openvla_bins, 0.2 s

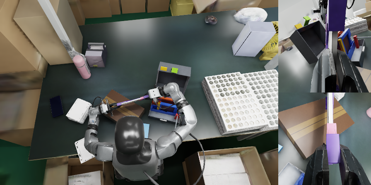R 40 27 1002, -80 29 52, -28 -95 10, 14. L -113 73 1020, 96 -28 -7, 27 96 -11, 6. Camera 1120, -2 -47 -88

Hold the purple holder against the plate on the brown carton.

128 128 128 128 128 128 0 128 128 128 128 128 128 0
